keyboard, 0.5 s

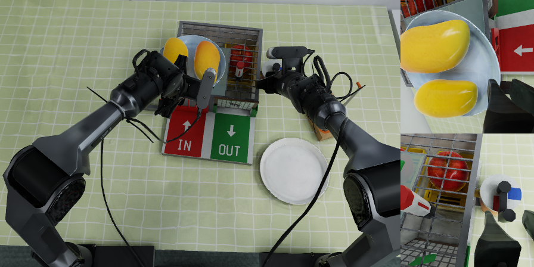R 205 735 461, -4 77 63, 100 2 5, 41. L -51 698 402, 11 92 37, -28 38 -88, 20. Camera 850, 0 92 38, 100 0 0

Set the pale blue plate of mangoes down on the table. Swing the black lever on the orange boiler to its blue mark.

R> d1 f7 w5 x1 L> d2 f12 w4 x1
